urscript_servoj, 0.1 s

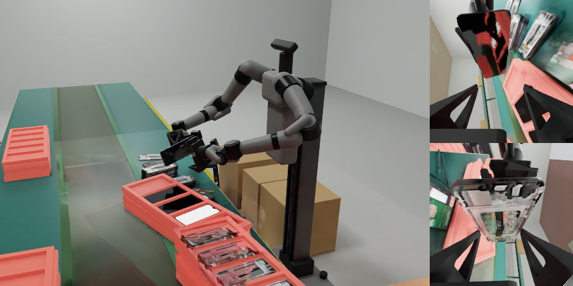R joints -22 34 -31 -89 -38 -49 -13, 490 3 214, 27 95 -15, 30 6 95, 76. L joints -24 65 -38 -112 -33 -25 -9, 479 97 218, 49 -78 -39, -31 25 -91, 88. Camera 929 1630 860, -33 -88 -34, -94 35 0
servoj([-0.3774, 0.5928, -0.5358, -1.5530, -0.6588, -0.8559, -0.2209]) # right
rq_move(40) # right
servoj([-0.4120, 1.1277, -0.6553, -1.9609, -0.5675, -0.4440, -0.1554]) # left
rq_move(5) # left

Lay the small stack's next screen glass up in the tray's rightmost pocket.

servoj([-0.3734, 0.5894, -0.5336, -1.5549, -0.6405, -0.8537, -0.2166]) # right
rq_move(85) # right
servoj([-0.2968, 1.1012, -0.6488, -1.9639, -0.5487, -0.4940, 0.0681]) # left
rq_move(0) # left
